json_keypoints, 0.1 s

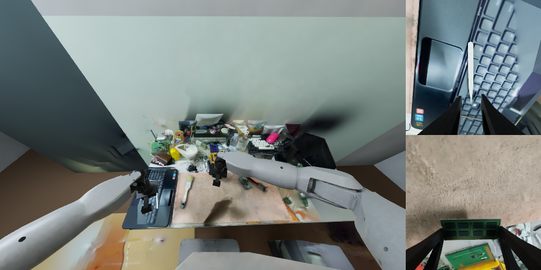R 494 -41 53, 0 0 -100, 23 97 0, 66. L 356 342 98, -1 -1 -100, -31 95 0, 24. Base. Camera 157 59 801, 69 0 -72, 0 -100 0
{"right": {"points": [493.2, -41.1, 173.0, 483.6, -82.4, 52.9, 503.7, 1.2, 53.2]}, "left": {"points": [357.0, 342.5, 217.7, 349.4, 362.5, 97.6, 363.0, 321.1, 97.8]}, "base": [0.0, 0.0, 0.000]}

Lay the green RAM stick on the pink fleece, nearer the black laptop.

{"right": {"points": [475.3, -25.4, 175.2, 464.7, -60.3, 55.1, 488.7, 9.4, 55.3]}, "left": {"points": [357.1, 342.6, 217.7, 349.4, 362.6, 97.6, 363.0, 321.0, 97.8]}}
